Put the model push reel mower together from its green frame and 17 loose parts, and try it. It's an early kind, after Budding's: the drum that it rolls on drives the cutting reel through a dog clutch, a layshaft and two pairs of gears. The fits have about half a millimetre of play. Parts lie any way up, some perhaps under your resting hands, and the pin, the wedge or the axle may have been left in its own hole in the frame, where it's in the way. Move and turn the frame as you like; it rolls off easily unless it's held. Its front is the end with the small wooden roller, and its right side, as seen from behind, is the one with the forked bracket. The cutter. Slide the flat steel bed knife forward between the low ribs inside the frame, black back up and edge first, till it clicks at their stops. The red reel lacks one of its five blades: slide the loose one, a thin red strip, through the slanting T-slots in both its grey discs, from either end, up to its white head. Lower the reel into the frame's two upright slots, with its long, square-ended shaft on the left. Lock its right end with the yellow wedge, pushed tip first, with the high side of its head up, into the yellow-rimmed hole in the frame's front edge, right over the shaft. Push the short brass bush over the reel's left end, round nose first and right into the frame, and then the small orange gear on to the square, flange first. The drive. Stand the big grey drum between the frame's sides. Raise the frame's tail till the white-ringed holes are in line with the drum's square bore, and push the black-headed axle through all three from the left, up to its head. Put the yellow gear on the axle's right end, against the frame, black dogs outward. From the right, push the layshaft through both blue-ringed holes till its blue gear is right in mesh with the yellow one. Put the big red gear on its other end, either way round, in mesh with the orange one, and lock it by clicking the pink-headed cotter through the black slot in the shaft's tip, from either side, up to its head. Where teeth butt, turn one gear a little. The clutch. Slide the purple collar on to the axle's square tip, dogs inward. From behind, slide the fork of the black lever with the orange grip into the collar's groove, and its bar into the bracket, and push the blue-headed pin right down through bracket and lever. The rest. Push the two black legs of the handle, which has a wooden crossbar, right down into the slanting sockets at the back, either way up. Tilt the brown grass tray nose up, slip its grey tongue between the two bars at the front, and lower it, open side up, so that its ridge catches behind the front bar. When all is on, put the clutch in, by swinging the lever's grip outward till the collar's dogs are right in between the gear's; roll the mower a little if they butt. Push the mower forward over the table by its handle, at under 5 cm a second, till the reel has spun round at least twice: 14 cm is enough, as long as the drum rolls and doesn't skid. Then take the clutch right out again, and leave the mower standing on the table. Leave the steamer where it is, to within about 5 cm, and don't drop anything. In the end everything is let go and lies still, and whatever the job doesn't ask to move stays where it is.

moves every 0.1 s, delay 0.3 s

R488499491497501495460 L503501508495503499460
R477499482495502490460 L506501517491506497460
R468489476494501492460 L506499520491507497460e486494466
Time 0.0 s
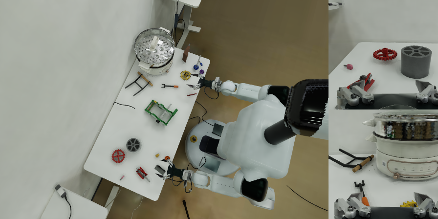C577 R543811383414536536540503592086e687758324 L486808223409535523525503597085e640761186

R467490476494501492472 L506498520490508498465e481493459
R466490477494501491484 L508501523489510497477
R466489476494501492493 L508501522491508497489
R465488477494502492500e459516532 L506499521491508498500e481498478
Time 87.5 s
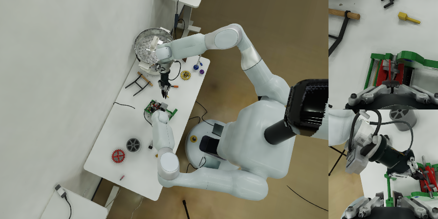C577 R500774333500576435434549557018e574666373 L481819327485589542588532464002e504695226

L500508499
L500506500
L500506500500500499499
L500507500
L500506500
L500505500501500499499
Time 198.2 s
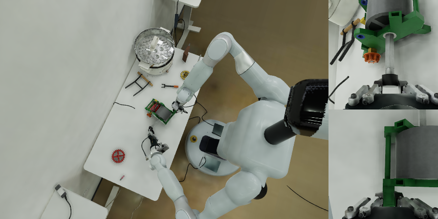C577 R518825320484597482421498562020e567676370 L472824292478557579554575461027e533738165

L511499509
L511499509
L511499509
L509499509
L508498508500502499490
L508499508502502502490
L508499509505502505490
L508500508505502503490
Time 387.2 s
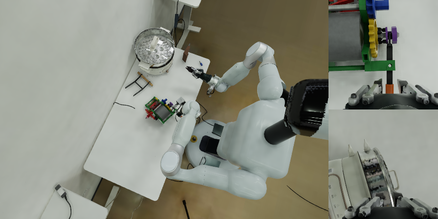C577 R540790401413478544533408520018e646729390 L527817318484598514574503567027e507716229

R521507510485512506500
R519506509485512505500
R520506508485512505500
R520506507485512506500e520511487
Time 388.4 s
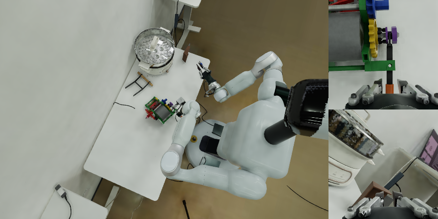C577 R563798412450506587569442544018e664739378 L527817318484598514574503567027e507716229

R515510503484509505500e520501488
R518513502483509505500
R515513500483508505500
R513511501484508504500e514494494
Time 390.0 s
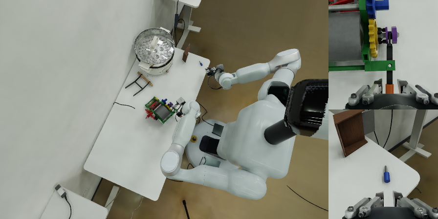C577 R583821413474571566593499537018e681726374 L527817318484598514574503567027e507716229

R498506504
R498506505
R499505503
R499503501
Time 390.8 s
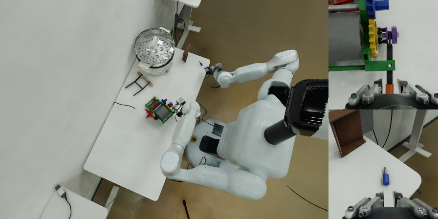C577 R582824416475571566593499537018e680728374 L527817318484598514574503567027e507716229

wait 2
R497504508500498500518
R493508517500495500518
R494509520501495500512
R495508518501497500500
R497506512500498500500
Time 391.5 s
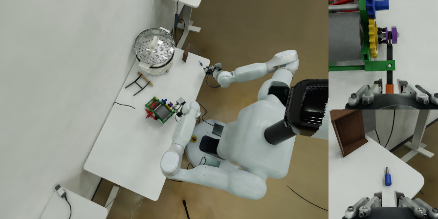C577 R579826419471571564591500542033e680728375 L527817318484598514574503567027e507716229

R497505510
R498505508
R497505507
R497505505
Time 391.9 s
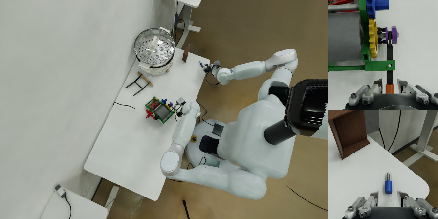C577 R578829424469571563590500544035e678728375 L527817318484598514574503567027e507716229

R498503503
R498504503
R498505504
R499504504
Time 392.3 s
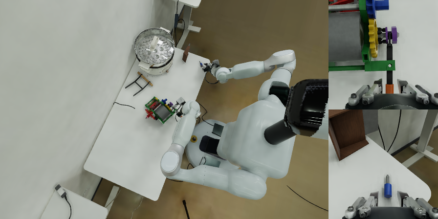C577 R577831426469571563590500544035e677730375 L527817318484598514574503567027e507716229

R499502502
hold
hold
hold
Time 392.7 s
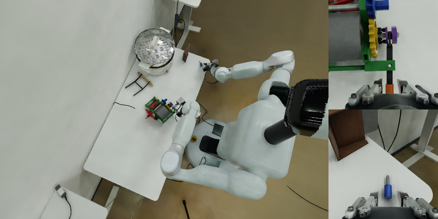C577 R577832427469571563590500544035e677731375 L527817318484598514574503567027e507716229

hold
R500500500500500500465
R500500500500500500465
R500500500500500500477
R500500500500500500488
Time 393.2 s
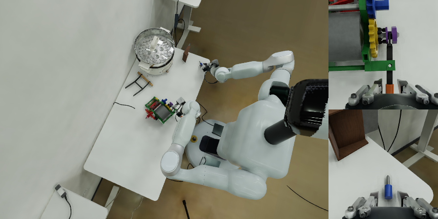C577 R577832427469571563590500544024e677731375 L527817318484598514574503567027e507716229

R500500500500500500488
R500500500500500500488
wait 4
L498499498503507501491
L497497495505514503491
L495497489505516505494
L497498491506517505500
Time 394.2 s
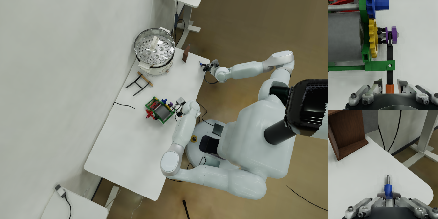C577 R577832427469571563590500544013e677731375 L527817319484597517577501563025e506715227

L497500489506517505500
L496500489505516506500
L497500489505515506500e496480483
L497500490506515507500e496477485
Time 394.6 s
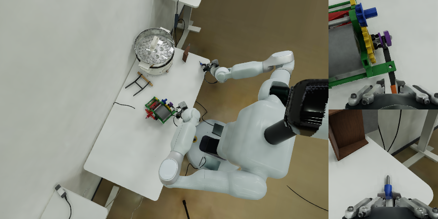C577 R577832427469571563590500544013e677731375 L524816316482594530590503543019e505711218

L493500488505515508500
L496501488505515508500
L495500489506515509500
L497501488505514508500
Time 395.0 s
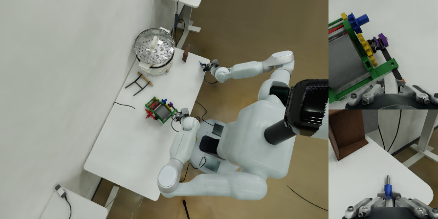C577 R577832427469571563590500544013e677731375 L522816313481587545598512519019e504705209

L496501489505513509500e500488488
L495501490505514510500e501489489
L495502488505514510500
L494502488505512510500
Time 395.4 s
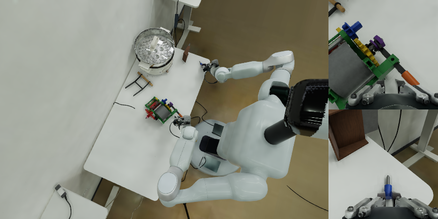C577 R577832427469571563590500544013e677731375 L520815311480581555597523501019e504702203

L495502489505512511500
L496501490505512512500
L494502489505511512500
L493502489505511512500
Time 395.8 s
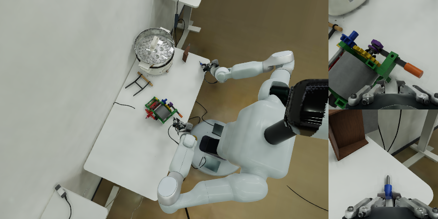C577 R577832427469571563590500544013e677731375 L519815308480572566591539484019e504699200

L491503489505510513500
L491503489505510514500e502506490
L493504489505510514500e503509489
L493504488505509513500
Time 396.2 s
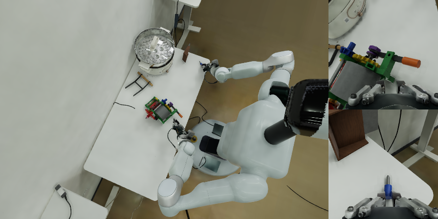C577 R577832427469571563590500544013e677731375 L517814305481561577575560472019e505699197

L493504489506508513500
L492505489506508514500
L494507489505508515500
L494507490505507515500
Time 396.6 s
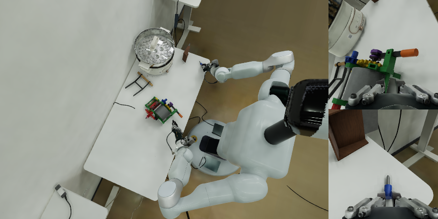C577 R577832427469571563590500544013e677731375 L515814302481549585557576469019e505702195

L495509495505507515500
L495511498505507516500
L496510503503504510500e503518503
L496509504e502511500
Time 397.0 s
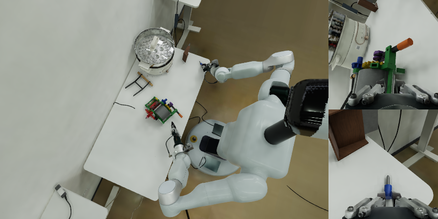C577 R577832427469571563590500544013e677731375 L513815300482536591535589471019e506708196

L496503507
L497503506
L498503506
L497504506
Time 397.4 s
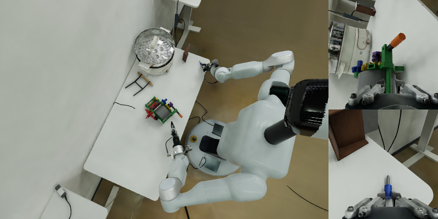C577 R577832427469571563590500544013e677731375 L512818302482534592529592472019e506712198

L498503505
L499501502
hold
hold
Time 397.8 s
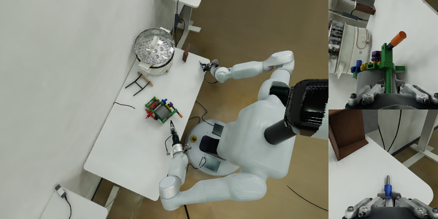C577 R577832427469571563590500544013e677731375 L511819304482534592529592472019e506713199

hold
R499486500502498499490
R498473499503497499490
R492474496507491500490
R489483493511486499490
R491492488512485497490
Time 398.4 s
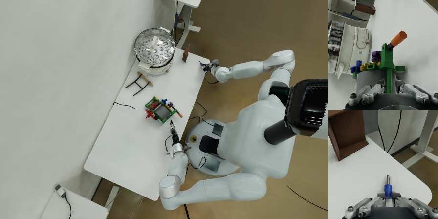C577 R576828426469570564589498546013e677729376 L511819304482534592529592472019e506713199

R489493486512485498490
R489493486511484498490
R489493486510484497490
R489492486511484496490
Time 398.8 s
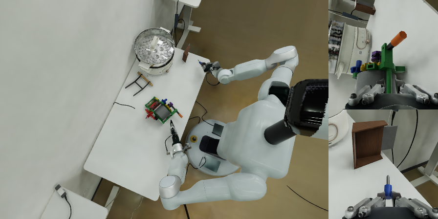C577 R571821424456559568578487562013e677723379 L511819304482534592529592472019e506713199

R489492485511484496490
R489494484510484496490
R489494485510484496490
R490494485510484495490
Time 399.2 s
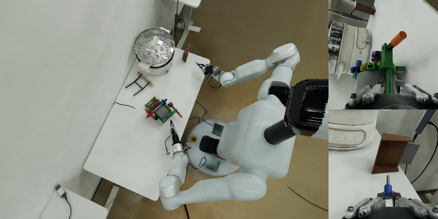C577 R565818417441549564558471576013e676720381 L511819304482534592529592472019e506713199

R490494485510484495490
R490494484510484495490e497490505
R490495484510484494490
R491495484510484494490
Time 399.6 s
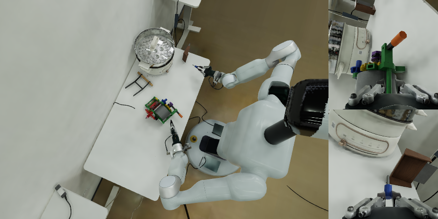C577 R560815411430544556537456582013e674716383 L511819304482534592529592472019e506713199

R490495484510484494490
R490496483510484494490
R489494483510484494490
R490495483510484494490
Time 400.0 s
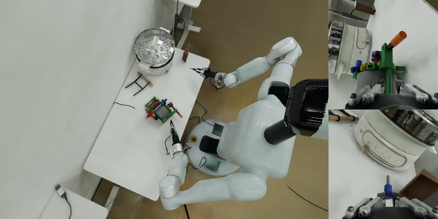C577 R557813405423543546516443581013e672712385 L511819304482534592529592472019e506713199

R489494483510484494490
R490496483509484493490
R490495482510484494490
R491495483510485494490
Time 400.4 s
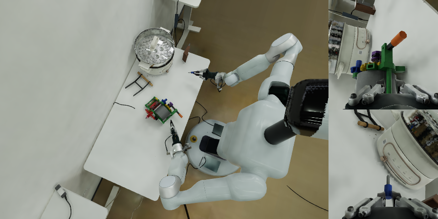C577 R553812397417545534492431572013e669707388 L511819304482534592529592472019e506713199

R491496482510485493490
R490495482510484493490
R491495482510485494490
R491495483511485494490
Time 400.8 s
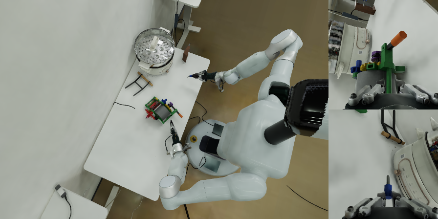C577 R549811390416549521470424557013e666703390 L511819304482534592529592472019e506713199

R491496482510485493490
R491495483510485494490
R490494484511485495490
R491495484511485494490
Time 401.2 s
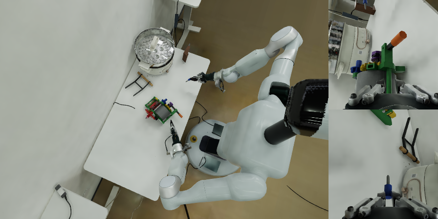C577 R546811381418557509449421534013e664699392 L511819304482534592529592472019e506713199

R490494483511485494490
R489493484511485495490
R489494484511486496490
R490494483511486496490
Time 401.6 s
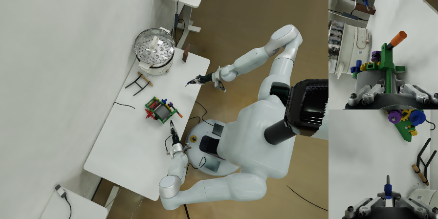C577 R544810374424564501436424508013e663698392 L511819304482534592529592472019e506713199

R490494481511486496490
R489493482511485496490
R488494481510485497490
R488493482511486497490
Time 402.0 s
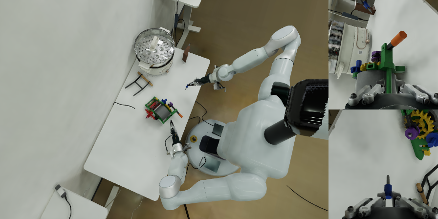C577 R542810369429570498431430484013e664701392 L511819304482534592529592472019e506713199

R489494481511486497490
R488494480511485498490
R489494481511485498490
R489494480511485499490
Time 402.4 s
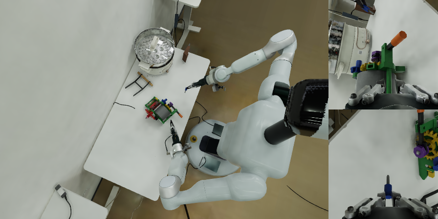C577 R538809362435576495434441454013e664710390 L511819304482534592529592472019e506713199

R488494480511485499490
R489495479511485499490
R487493478511485500490
R488494478511485501490
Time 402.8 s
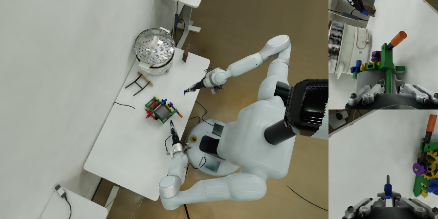C577 R536808356439579495443452433013e662718389 L511819304482534592529592472019e506713199

R488494478511484502490
R490495478510484501490
R489494477510485502490
R487494477510484503490
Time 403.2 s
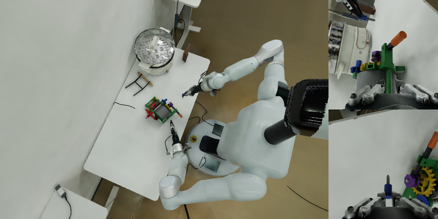C577 R531807347440580496463468413013e657727388 L511819304482534592529592472019e506713199

R488495475510483503490
R488494476509484504490
R489493475508484505490
R489494475508483506490
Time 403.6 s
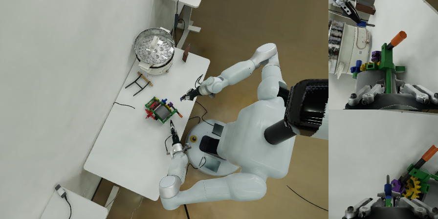C577 R527805339439579495485482403013e653732387 L511819304482534592529592472019e506713199

R489494475508483506490
R494497484504491503490
R495497487503493503490e490494506
R495497485504490504490e489491507
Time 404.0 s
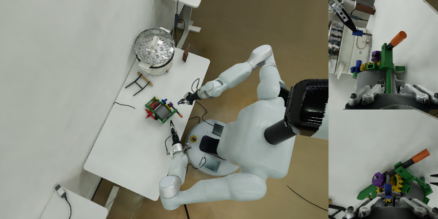C577 R522803331434575490508493401013e649734387 L511819304482534592529592472019e506713199

R495497488504490504490
R496498493503494503490
R498503497502497501490
R499506498
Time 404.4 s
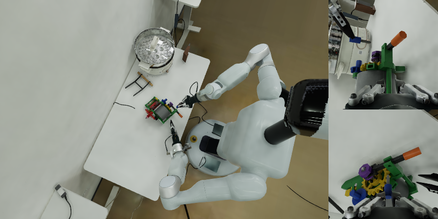C577 R520801324432572484520498402013e646733388 L511819304482534592529592472019e506713199

R500508498e495496503
R500508498500499500490e495495503
R500508500
R500507501501499501490
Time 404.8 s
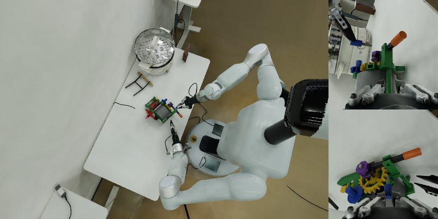C577 R519803323432571483523499403013e644733388 L511819304482534592529592472019e506713199

R500504500
R502502499
hold
hold
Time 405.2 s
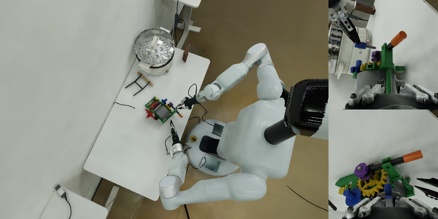C577 R519805323431571483524501403013e643733389 L511819304482534592529592472019e506713200

L497504509500499502500
L495506516
L498505517501500502500
L497504513
L498504510
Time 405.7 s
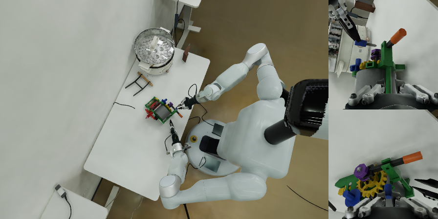C577 R519806323431571483524501403013e643733389 L510820307480534592528592472019e506715201

L499503510
L499503509
L500502507
L500501507
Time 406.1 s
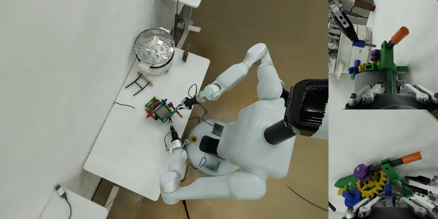C577 R519805323431571483524500403013e643733389 L509822312479533592527592473019e507718205

L500502507
L500502508
L501502505
L502501503
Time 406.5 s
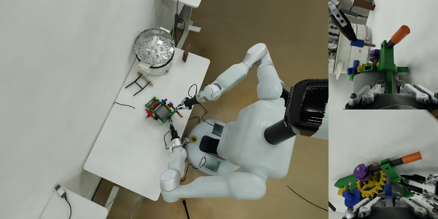C577 R519805323431571483524500403013e643733389 L508823314479533592527592473019e507718206

L501500502
L501499502
L501499502
hold
